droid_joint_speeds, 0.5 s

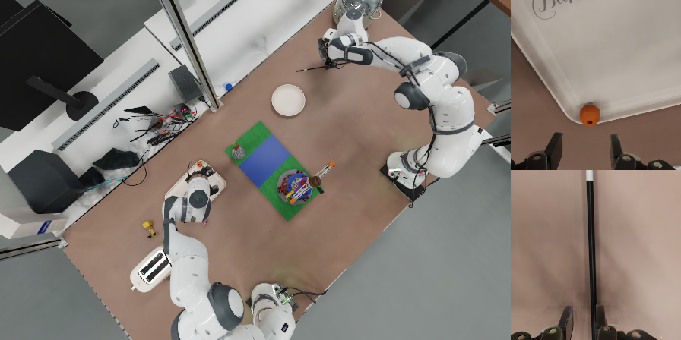R joints 4 49 -20 -83 20 128 -77, 707 -661 24, -2 -1 -100, 84 -54 -1, 21. L joints 7 36 -22 -106 51 168 141, 723 327 101, 48 -12 -87, 24 97 0, 42. Camera 409 205 1181, 10 -9 -99, -68 -74 0

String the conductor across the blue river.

[0.01, 0.00, -0.02, 0.00, 0.02, 0.00, -0.01, 0.75, 0.00, 0.00, 0.00, 0.00, 0.00, 0.00, 0.00, 0.49]
